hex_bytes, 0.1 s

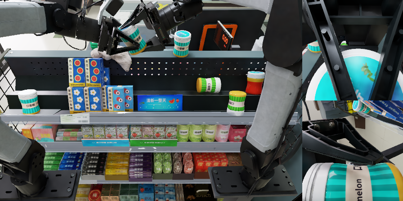R -48 280 522, -88 42 -23, 44 90 -6, 71. L -47 289 525, 94 32 14, 20 -16 -97, 67. Camera 551, 1 70 71, 100 -1 0

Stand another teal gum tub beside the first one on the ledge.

8008008008008008006428027FC802800800800753
